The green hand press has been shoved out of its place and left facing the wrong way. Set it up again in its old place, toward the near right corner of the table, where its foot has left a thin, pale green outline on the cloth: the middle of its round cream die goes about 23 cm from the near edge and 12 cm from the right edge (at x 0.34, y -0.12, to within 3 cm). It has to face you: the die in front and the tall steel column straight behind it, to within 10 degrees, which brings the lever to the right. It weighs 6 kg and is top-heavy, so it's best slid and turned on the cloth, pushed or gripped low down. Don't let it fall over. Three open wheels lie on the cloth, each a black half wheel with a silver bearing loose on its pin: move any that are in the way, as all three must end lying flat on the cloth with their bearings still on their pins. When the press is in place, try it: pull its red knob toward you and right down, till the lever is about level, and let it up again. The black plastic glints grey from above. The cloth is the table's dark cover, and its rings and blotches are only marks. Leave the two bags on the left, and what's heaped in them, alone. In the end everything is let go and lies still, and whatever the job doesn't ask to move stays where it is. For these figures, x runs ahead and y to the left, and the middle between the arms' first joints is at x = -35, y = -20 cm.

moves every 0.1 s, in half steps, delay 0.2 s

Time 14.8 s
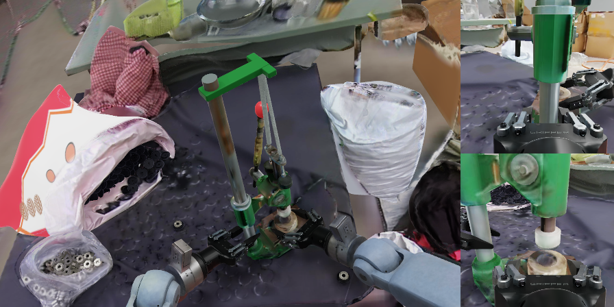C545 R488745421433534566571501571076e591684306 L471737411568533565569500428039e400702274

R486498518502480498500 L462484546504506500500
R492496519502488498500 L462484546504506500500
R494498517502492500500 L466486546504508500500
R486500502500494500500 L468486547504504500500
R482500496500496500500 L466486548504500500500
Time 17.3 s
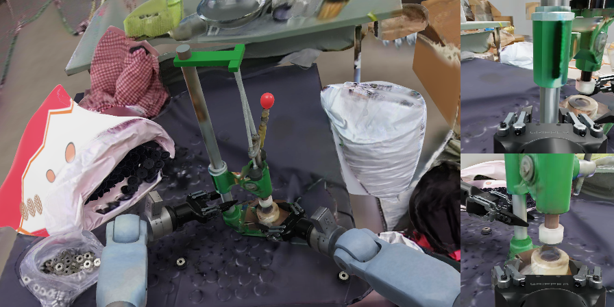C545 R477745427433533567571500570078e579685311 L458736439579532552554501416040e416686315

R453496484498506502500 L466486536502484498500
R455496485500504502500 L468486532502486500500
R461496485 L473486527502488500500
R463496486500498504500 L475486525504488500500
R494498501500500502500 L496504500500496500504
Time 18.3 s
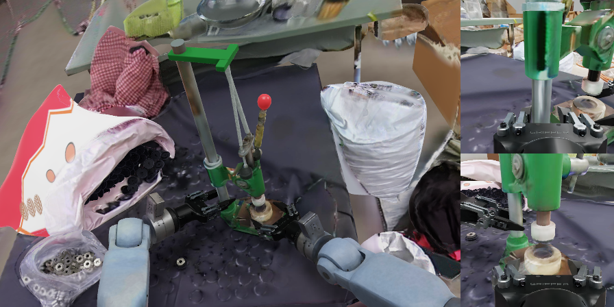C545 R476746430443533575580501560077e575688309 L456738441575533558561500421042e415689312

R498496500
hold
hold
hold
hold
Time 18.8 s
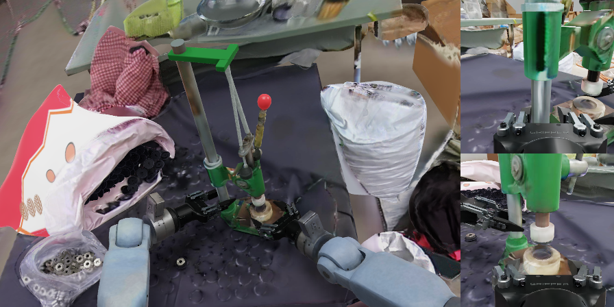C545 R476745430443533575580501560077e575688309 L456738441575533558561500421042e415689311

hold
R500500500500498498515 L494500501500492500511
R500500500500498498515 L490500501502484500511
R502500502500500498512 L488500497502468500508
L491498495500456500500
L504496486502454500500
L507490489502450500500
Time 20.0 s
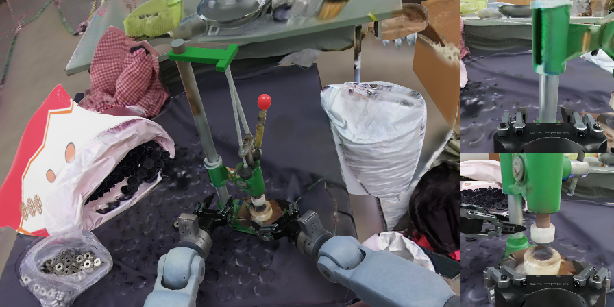C545 R476745430443533575580500561092e575688310 L450739442519533592598501480053e420711284

L506496499500452498500
L504494502500464498492
L508496503500476498492
L515494508502490498485e504492521
L541490513504502496489e486490520
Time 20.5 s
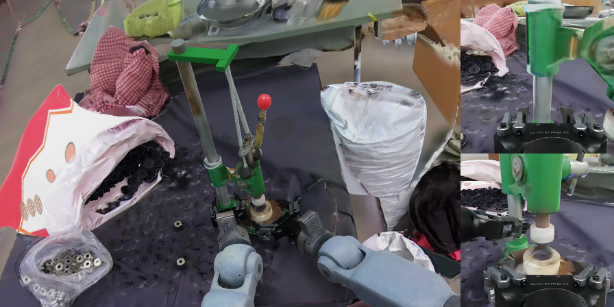C545 R476745431443533575580500561092e575688310 L451738442481533592598500520049e442718285

L539486515504508500493
R502500500 L553484514504512496500
R506500503 L556484517502514496500
R509500505500498500500 L560486517502516496500e480488520
R515500506 L566486518502520496500e473484521
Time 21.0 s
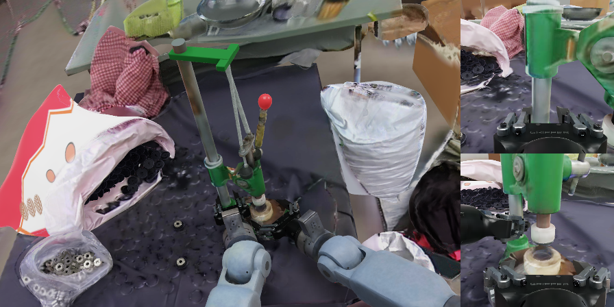C545 R476745431443533575580500561092e575688310 L452737443478532592597499523039e441717288

R521500509500498500500 L568486518504520498500
R521500509 L568486518504520496500
R521500511500498500500 L570486518502520496500
R521500509500496500500 L571486516502520496500
R523500509 L571488514502520496500e484486520
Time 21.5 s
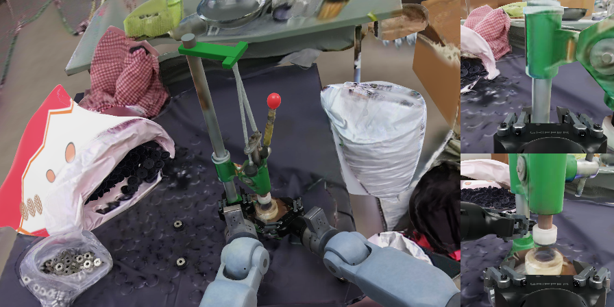C545 R479745432441533574578500562092e576687310 L458737446486532594599499515039e437715291

R523500509500498500500 L571488514502520496500e481484522
R519500506 L573488513502522498500
R521500507500498500500 L573488511502522498500
R522500505 L573488509502520496500
R521498507500498500500 L572490508502520496500
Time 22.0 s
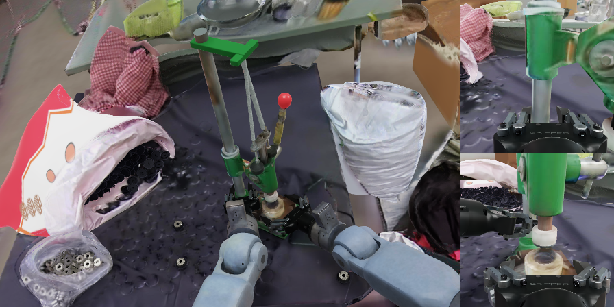C545 R483745433439534572576499565092e578686311 L464737450496532595600499505039e434712295

R520498504500496500500 L572490508502520496500
R522500505 L572490506502520496500
R524502505500498500500 L574490505502520496500
R520500504 L574490505502522496500
R522498505500498500500 L576490503502522496500e496488518
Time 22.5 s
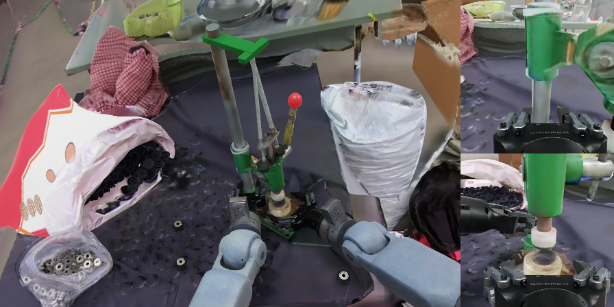C545 R487745434438534570575499566092e580685311 L470737452505532595600499496040e433710297

R520498502 L574492501502520498500
R522500503498498500500 L572492500502520498500
R520500502498496500500 L573492498500520496500
R522500503 L573492498500520496500
R524500503500498500500 L575492497500520498500
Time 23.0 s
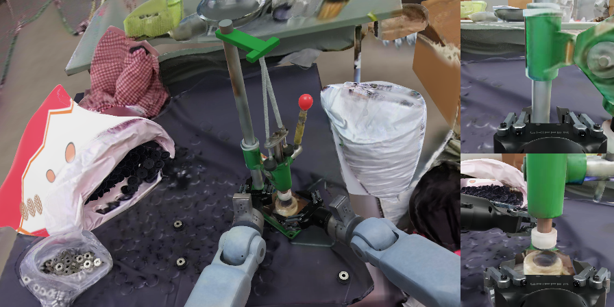C545 R491745435436534569573500568092e582684311 L477737454514531594599499485040e432708300

R520500500 L575492497502522498500
R518500500 L571492494502520496500
R516500500500498500500 L565492494500518496500
R510500497500496502492 L557494493500514498500
R508498501500498500492 L555494492500512498500
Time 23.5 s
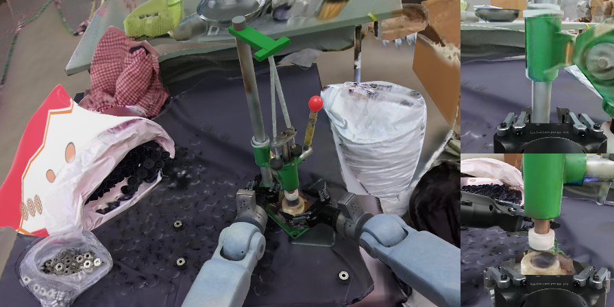C545 R496745435435535568572500570092e584683310 L484736455523531592597499476040e432706303

R508500501500500500494 L515502496500506500504
R504500500 L478510499500502502500
L480510500
L484508500
hold
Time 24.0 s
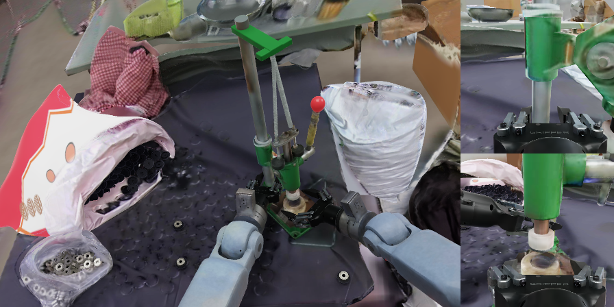C545 R496745435434535567571500570085e584682311 L484737455526532591596500473042e431705303

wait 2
R498502496500502500492 L502502498498502500496
R495504491500502502492 L504504498498506500500
R491502491498500502484 L504502500
R495500495500500502484
R500498500500500500484
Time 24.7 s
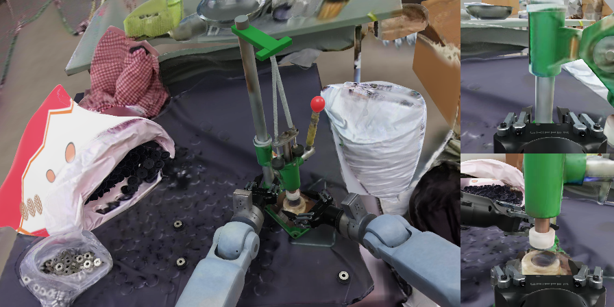C545 R496745434434534567571500570077e585683310 L484738455527532591596499471040e430705303

R500500500500500500484
R500500500500500500488
R502500502500502500492
R502500502500502500493
R502500500500502500493
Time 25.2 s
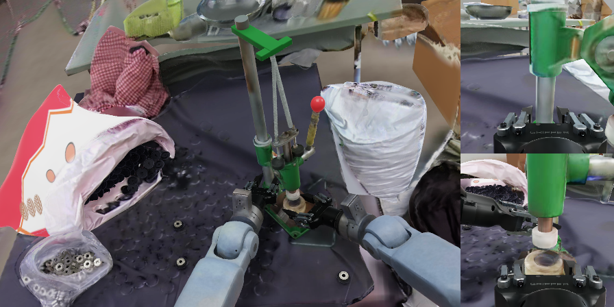C545 R496745434434534567571501570059e585683310 L484738455528533590596500471039e430705303

R494498499500500500490 L527494495500504498500
R488496497 L552490490500508496500
R487496494 L560488489500510496500
R485494492 L570486488501514494500
R489494493500504502490 L574486487501520494500
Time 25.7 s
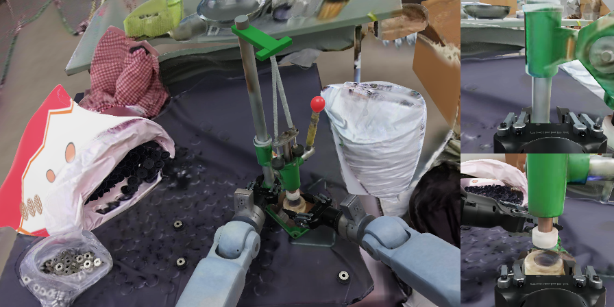C545 R496745434435534567572500570059e585683310 L485738455528533590595499470040e430705304

R491494491502508502490 L578486487502522496495
R493494489502512502490 L582486485502526496505
R495494487500514502490 L587488482502530496500
R496494485500514502490 L587488480500530496500
R494494485500514504490 L587490478500530496500
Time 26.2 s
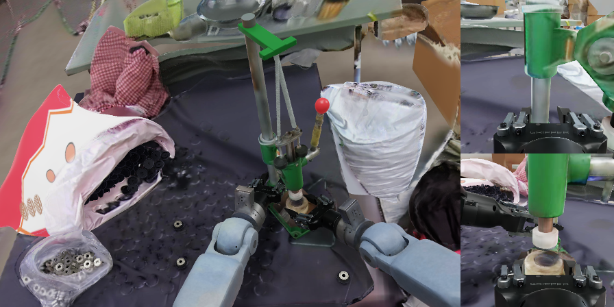C545 R498745434442534574578500562059e588685308 L490738456536532587592499462042e430703306

R492494485500514504490 L585490478500530496500
R492494485500514502490 L585492476502530496500
R492494483500514502490 L584492474502530496500
R492494483500514502490 L584492472500530496500
R490494483500514502490 L584492470500528498500
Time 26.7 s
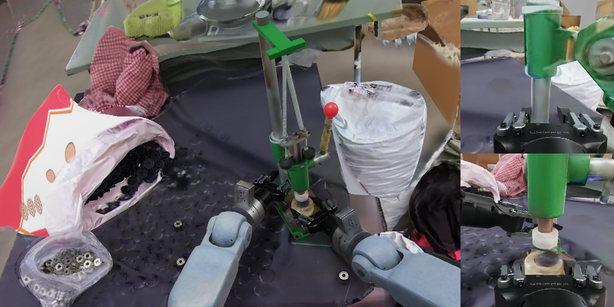C545 R502745433455534582588500548059e590688304 L497737455550532580585499447042e430699310

R490494483500514502490 L582494469500528498500
R490494483500514502490 L582494467500530496500
R490494485502512502490 L580494467500530496500
R488494484502512502490 L579496465500530498500
R488494484500514502490 L579496463498530498500
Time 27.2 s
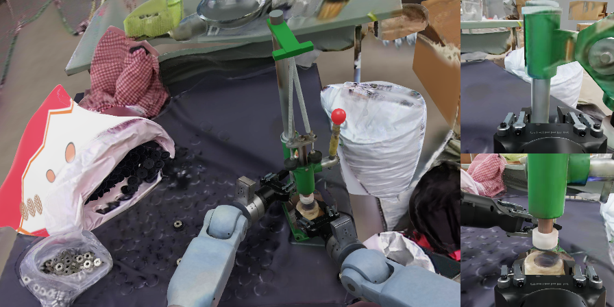C545 R506745430469534589594500533059e590691302 L505737453563532571575499434042e431695315

R488494482500514504490 L577496461498528496500
R488494482500514504490 L575498460500528496500
R488494484500514502490 L575498458500530498500
R486494484500514502490 L573500458498530498500
R484494486502512502490 L567500460498528498500
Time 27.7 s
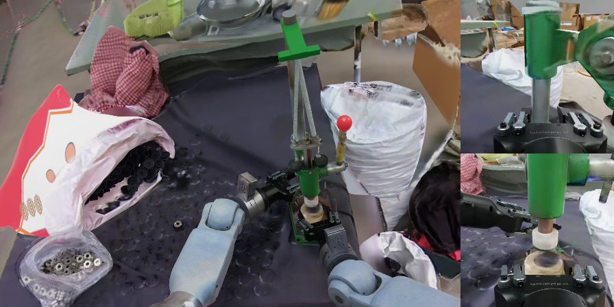C545 R509745428484534593598500517059e587694300 L511737451573532561564499423041e435691320

R484494486502508502490 L563500459498524498500
R481494490500504502490 L557500462500520500500
R479494491500502502490 L555500464500518498500
R485500494 L518502486500510500514
R493504495500500502490 L483506508498502502500
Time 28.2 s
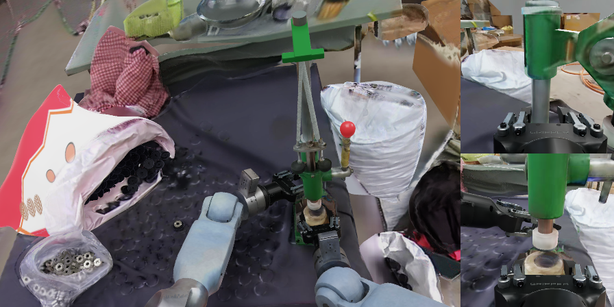C545 R511745426495534594600500506059e584697299 L516737448579532552555500416041e439687324

R491502495 L485504510500498502496
R491502495 L485504510500496502490
R491502495 L498502500500500502492
R491502495
R491502495
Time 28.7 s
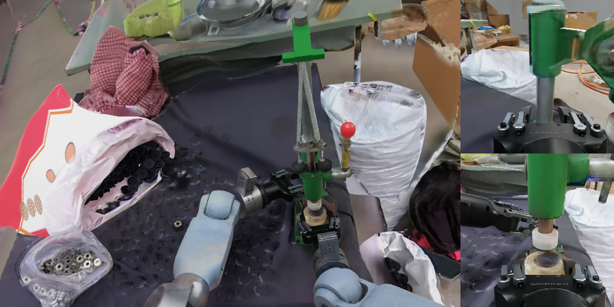C545 R511745426495534594600500505059e583697299 L514738449580532550553500416044e441685326

R490502497
R490502497
R490502497
R490502497
R490502497
R492502497
R492502497
R492502497
R492502497
R492502497
R492502497
R498502498500500500524 L494500497
R502500500500500500524 L489502495
R504500500500500500519 L479502488500500498505
R515496506500502498506 L474502483498500498505
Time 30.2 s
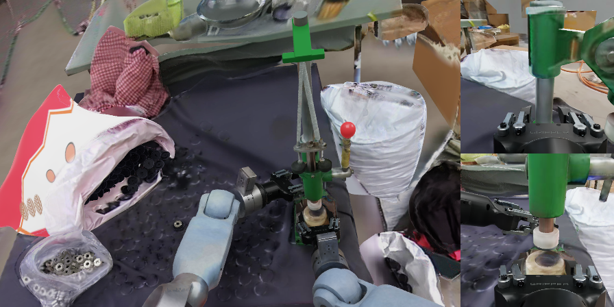C545 R510745425495534594600501505070e583697299 L514737448580533550553500415043e439686325

R516486480 L460496479498500500506
R519476454 L452490476
R516468433 L445484473500484498500
R513462423 L445482473500468498500
R522440432 L450478450500462498500
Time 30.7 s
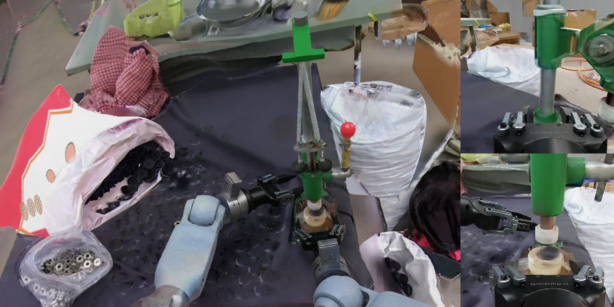C545 R511743418496535594600501504082e587698296 L503736445578534553556500417049e428689318

R531422441500502500500 L447468439502460498500
R543400463500502500492 L449468421502466498500
R543390475502500500492 L456472410500472498500
R552380486504502498489e546482483 L461474407500474498500
R548382485504502498493e538486482 L461476407500474498500
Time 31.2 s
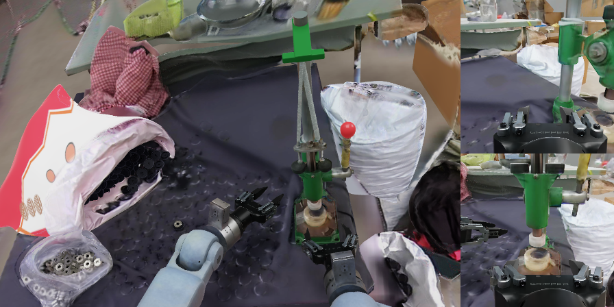C545 R516728402495537593600501504078e599696291 L485732433554534577581500442049e408699293

R544384487502502500493 L461478405500474498505e474520398
R541384491 L459480405500474498505e482516399
R536370500 L463482417500478498505
R534372504504504498500e510472521 L468484428498482498500
R529372507e502466530 L482490462498490500500
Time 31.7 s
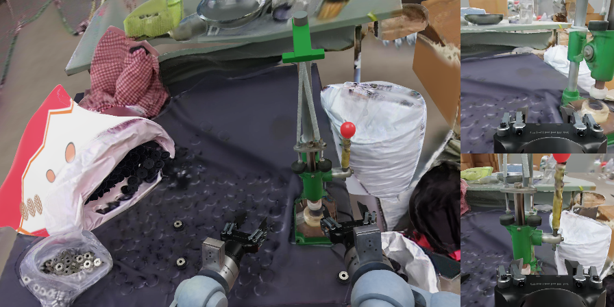C545 R525702398495538592600501505067e608690289 L473727412534534588593500464053e400703270

R523372509 L498496486
R521370512504502498500
R522370515
R519388526504504500492e507422547
R516408536504504500492e511414544
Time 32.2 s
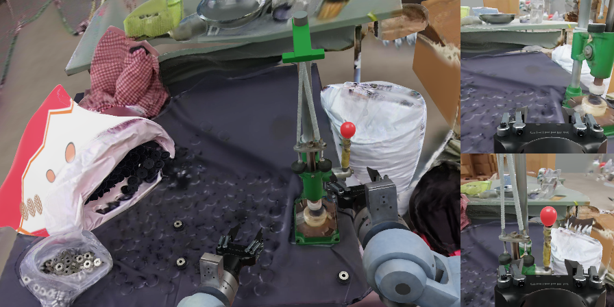C545 R529674398496539592600500504067e608682297 L470725405528535589595500470055e398704263

R523446529504506496492
R522476515502506496495
R515494506
R515490508
R515490508
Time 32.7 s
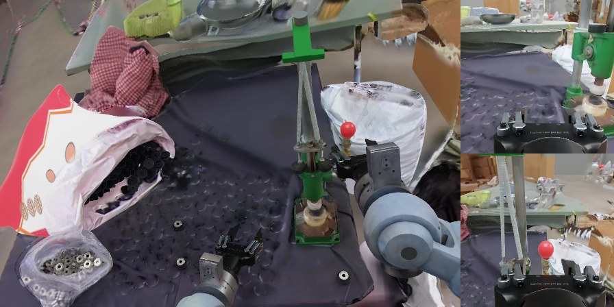C545 R529661402496539592600501504057e608671304 L470725405528535589595500470055e398704263

R513490506
R511494505
R510496503
R506498503
hold
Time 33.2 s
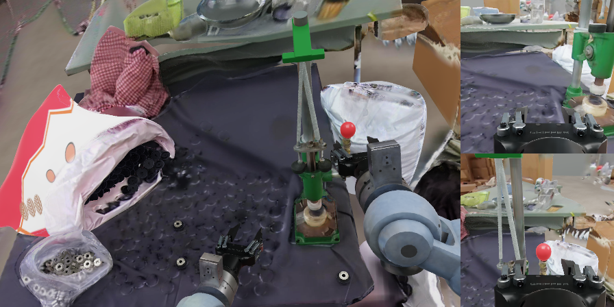C545 R530660403498538592600500502057e608670304 L470725405528535589595500470055e398704263

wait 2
R500506516
R498514534
R497522544e509468509
R495524546e511458511
R505518547500500498494
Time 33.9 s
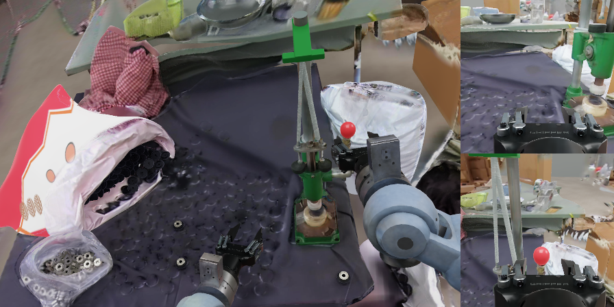C545 R530661407498538593600501502056e608670304 L470725405528535589595500470055e398704263

R503520545500500500494
R501514526500500500460
R497508508500500500460e502486504
R496502500500500500460e504486502
R500500500500500500470
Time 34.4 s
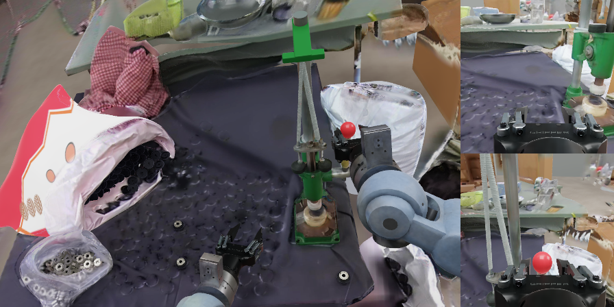C545 R531665417497537593600500503036e609665306 L470725405528535589595500470055e398704263

R500502500500500500470
R500502500500500500470
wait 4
R500504486
R498508470
R495520441500496500490
R493530421e536502470
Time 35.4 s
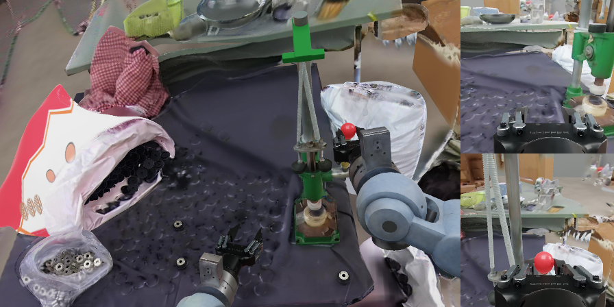C545 R530665415497537593600500503031e610664306 L470725405528535589595500470055e398704263

R493548409500494500490e539508462
R493558409498494498490
R494572415498494500490
R493582421500494500490
R494594431498494500490
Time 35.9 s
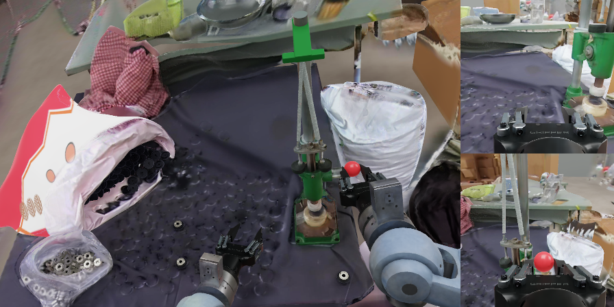C545 R529676396494537593600500507031e617667298 L470725405528535589595500470055e398704263

R495602439496494500490
R495610453496494500490e511554443
R496620461496494500490e507558442
R499620478494496501490
R499612492494496501490
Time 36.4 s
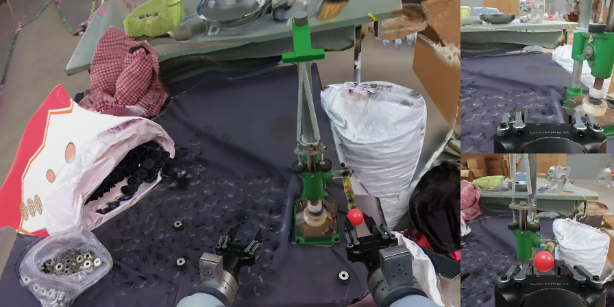C545 R528697382489535593599499512031e622677286 L470725405528535589595500470055e398704263

R500578502
R501554506498498500490
R501524506
R502508504e497512492
Re497510494
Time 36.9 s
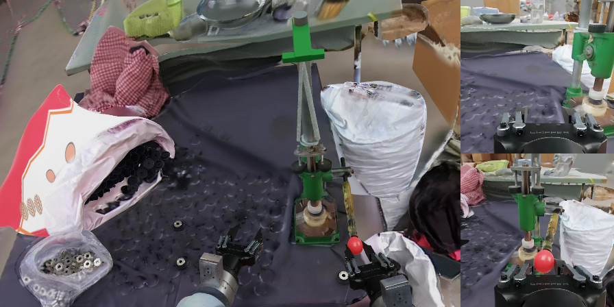C545 R527717380486538592599500515031e623683279 L470725405528535589595500470055e398704263

hold
hold
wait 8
R500484500
R500468498
R500436498502504500490
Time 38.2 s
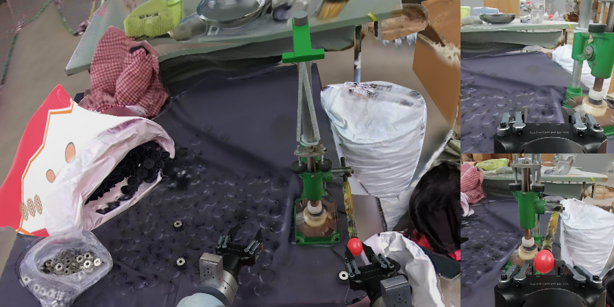C545 R527718381486538591599500515031e622683279 L470725405528535589595500470055e398704263

R500412500
R501394510502504500490
R502388520504506500490e483498528
R504386535504506498490e474500535
R503396543502506500490
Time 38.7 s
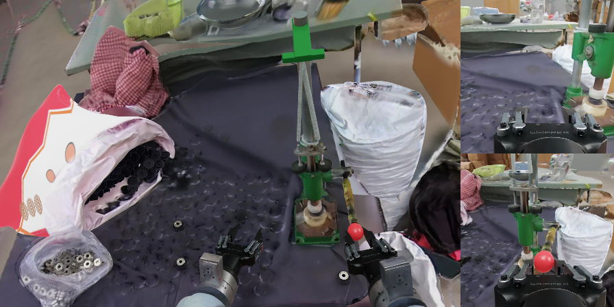C545 R528701382489539591599500512031e621681283 L470725405528535589595500470055e398704263

R505398557504506500490
R506406567
R507416577502504500490
R506424583502506500490
R506442585502506500490e480442552
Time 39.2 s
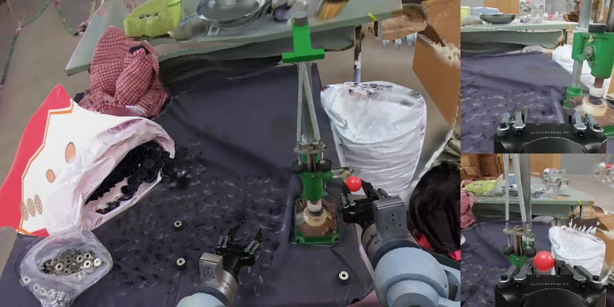C545 R529678395493538592600500507031e615676294 L470725405528535589595500470055e398704263

R506454583502506498490e484438547
R507470563
R505484545
R501492522500500500522
R501498508500500500522e503482506
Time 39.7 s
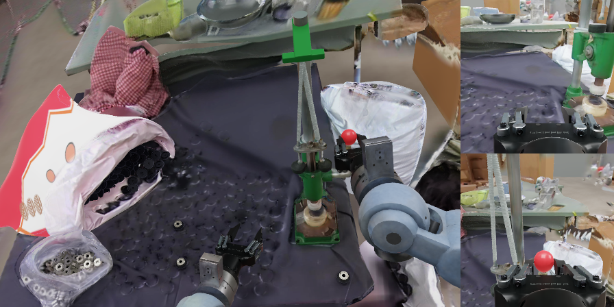C545 R530666413497537593600500503031e610666305 L470725405528535589595500470055e398704263

R500500500500500500520e506482503
R500500498500500498507
hold
hold
hold
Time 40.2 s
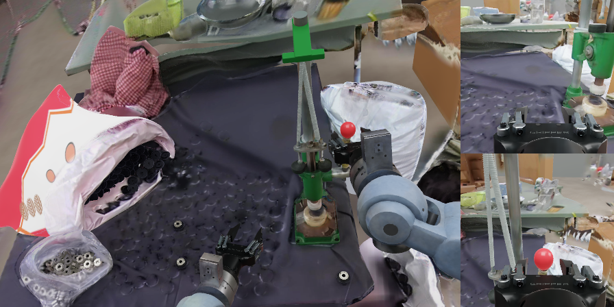C545 R530665415497537593600501503052e610664306 L470725405528535589595500470055e398704263

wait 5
R501500472
R502500446
R514506419
R527510407e556492452
R532512417e556486450
R528508433
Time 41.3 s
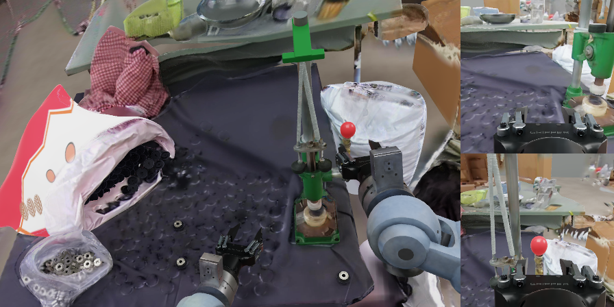C545 R534666403498537593600500502052e615664302 L470725405528535589595500470055e398704263

R516504464
R502504486
R496502500
hold
hold
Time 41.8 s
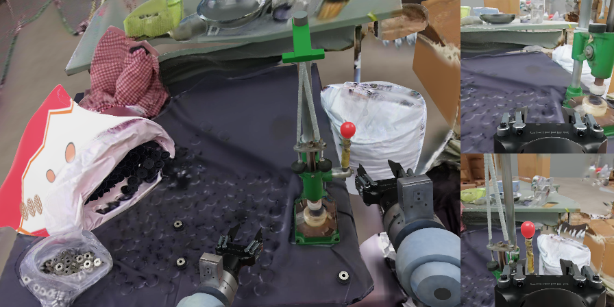C545 R539667393498537593600500503052e623662294 L470725405528535589595500470055e398704263

hold
hold
hold
hold
hold
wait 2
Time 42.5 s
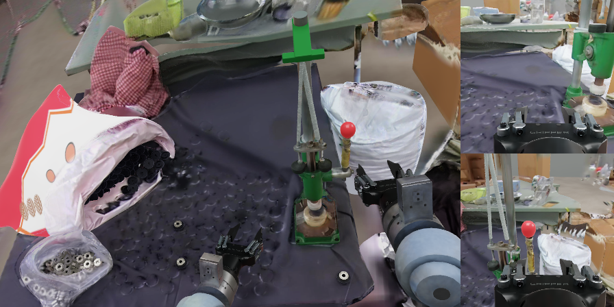C545 R538668393497537593600500503052e623663294 L470725405528535589595500470055e398704263

hold
hold
hold
hold
hold
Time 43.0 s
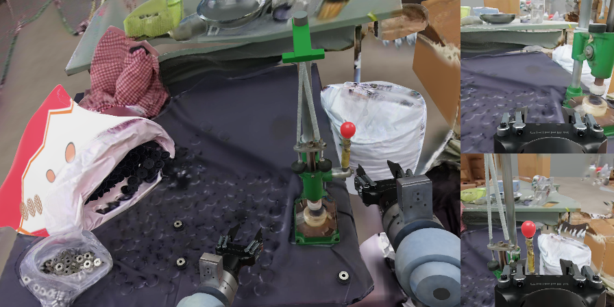C545 R538668393497537593600500503052e623663294 L470725405528535589595500470055e398704263

hold
hold
hold
hold
hold
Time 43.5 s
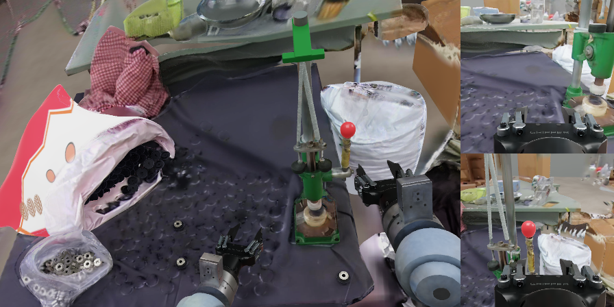C545 R538668393497537593600500503052e623663294 L470725405528535589595500470055e398704263

done
